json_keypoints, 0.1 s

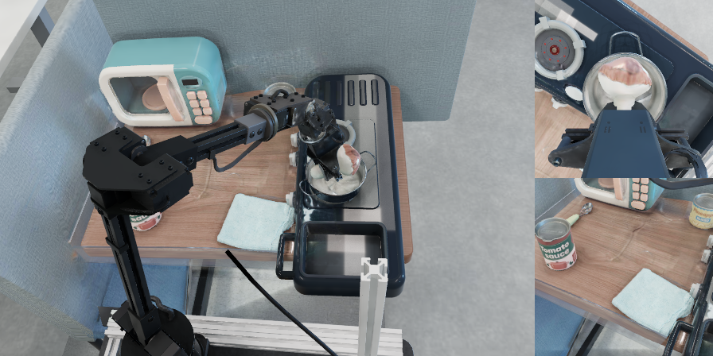R 290 -220 111, 10 -18 -98, -85 -53 1, 14. Camera -205 -248 744, 59 15 -79, 8 -99 -13
{"arm": {"points": [278.0, -199.1, 228.0, 304.7, -211.1, 110.4, 275.7, -229.2, 110.6]}}

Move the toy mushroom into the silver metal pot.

{"arm": {"points": [278.8, -197.3, 220.9, 303.1, -211.1, 103.4, 280.1, -225.5, 103.5]}}
